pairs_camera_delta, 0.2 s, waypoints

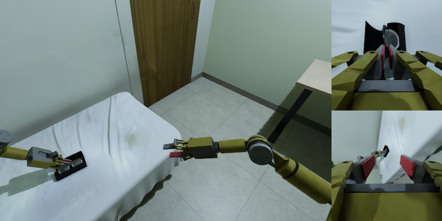R 14 180 701, -88 18 44, 44 68 59, 56. L -563 303 913, 44 42 79, 55 57 -61, 8. Base. Camera 888, 0 -73 -68

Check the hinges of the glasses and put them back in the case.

R: position x=+0 y=-1 z=+0 rotation rx=+0.1 ry=-0.2 rz=-0.2 grip=+3 | L: position x=+4 y=+3 z=-3 rotation rx=+0.0 ry=+0.0 rz=+0.1 grip=-8 | base forward=+0 left=+0 turn_left=+0.0
